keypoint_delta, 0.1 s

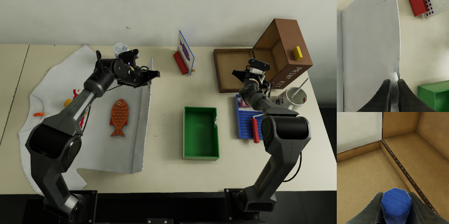R 390 784 527, 36 51 78, 91 0 -42, 28. L -60 713 430, 42 85 32, 90 -43 -4, 9. Camera 874, 3 92 39, 100 -3 0

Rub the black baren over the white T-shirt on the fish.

R472483491497498498470498517 L463489501499496505517489505
